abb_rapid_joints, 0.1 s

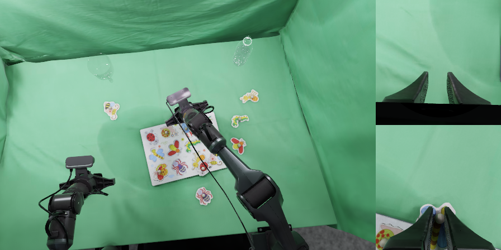R joints 30 135 -110 -5 39 11, 504 -8 58, 46 20 -86, 39 -92 -1, 11. L joints 0 77 -50 1 51 -2, 279 301 123, 24 1 -97, -1 -100 -1, 28. Camera 251 -7 1037, 19 -2 -98, -10 -100 0
T_ROB_R: MoveAbsJ [30.2,134.9,-110.1,-5.4,39.4,10.8], vmax, fine, tool0;
T_ROB_R: g_MoveTo 11.1;
T_ROB_L: MoveAbsJ [0.4,77.3,-50.2,1.3,51.4,-1.9], vmax, fine, tool0;
T_ROB_L: g_MoveTo 28.1;

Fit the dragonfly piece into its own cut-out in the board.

T_ROB_R: MoveAbsJ [34.7,130.8,-104.8,8.2,41.4,-13.0], vmax, fine, tool0;
T_ROB_R: g_MoveTo 0.0;
T_ROB_L: g_MoveTo 28.4;
